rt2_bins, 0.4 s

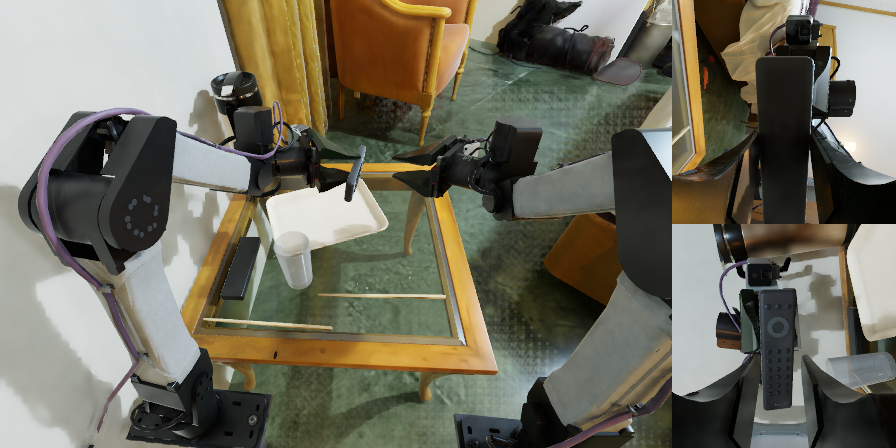R 409 -60 209, 55 83 -14, -16 -6 -98, 34. L 404 35 210, 38 -91 -16, 15 -11 98, 40. Camera -88 -2 567, 68 11 -73, 10 -99 -5

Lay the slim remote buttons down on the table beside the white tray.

0 185 140 69 55 96 173 157 128 123 124 189 77 74 191
